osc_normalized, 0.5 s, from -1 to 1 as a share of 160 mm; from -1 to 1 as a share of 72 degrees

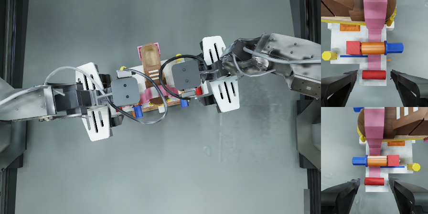R 116 -90 125, -10 36 -93, 98 22 -2, 53. L 74 104 120, 8 -36 -93, -98 -22 0, 53. Camera 24 -4 714, 7 0 -100, 0 -100 -1

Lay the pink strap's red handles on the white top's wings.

[0.028, -0.056, 0.147, 0.007, -0.001, -0.002, -0.70, -0.014, 0.053, 0.131, -0.002, 0.000, 0.000, -0.71]
